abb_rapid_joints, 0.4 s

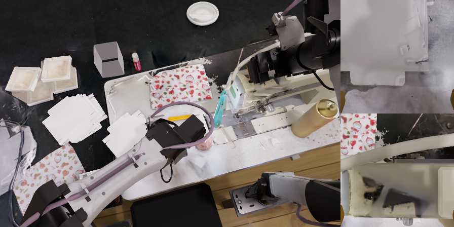R joints -13 77 97 -83 -6 -11, 278 -315 301, 47 0 -88, 1 -100 0, 94. L joints -62 100 76 -65 -23 -62, 206 23 99, 35 19 -92, 4 -98 -18, 93. Camera 5 -2 780, 41 -5 -91, -25 -97 -5
T_ROB_R: MoveAbsJ [-12.6,77.3,97.4,-82.7,-5.6,-11.4], vmax, fine, tool0;
T_ROB_R: g_MoveTo 94.0;
T_ROB_L: MoveAbsJ [-61.7,100.3,75.7,-65.5,-22.6,-61.7], vmax, fine, tool0;
T_ROB_L: g_MoveTo 92.6;

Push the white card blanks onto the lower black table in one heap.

T_ROB_L: MoveAbsJ [-60.1,102.6,74.1,-62.5,-20.1,-60.1], vmax, fine, tool0;
T_ROB_L: g_MoveTo 93.6;
